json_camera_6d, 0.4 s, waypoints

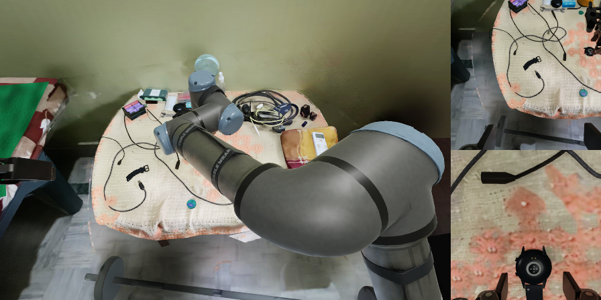R -66 3 903, 0 62 79, 9 -78 62, 59. L -325 42 399, -1 16 99, 100 -5 2, 88. Camera 762, 0 -62 -79
{"right": {"position": [-0.066, 0.003, 0.903], "rotation": [-0.996, -0.074, 0.052, 0.091, -0.783, 0.615], "gripper": 0.059}, "left": {"position": [-0.325, 0.042, 0.399], "rotation": [-0.050, -0.985, 0.163, 0.999, -0.048, 0.016], "gripper": 0.088}}

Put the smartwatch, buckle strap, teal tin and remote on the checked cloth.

{"right": {"position": [-0.067, 0.027, 0.932], "rotation": [-0.997, -0.068, 0.047, 0.082, -0.780, 0.620], "gripper": 0.067}, "left": {"position": [-0.325, 0.042, 0.399], "rotation": [-0.050, -0.985, 0.163, 0.999, -0.048, 0.016], "gripper": 0.088}}
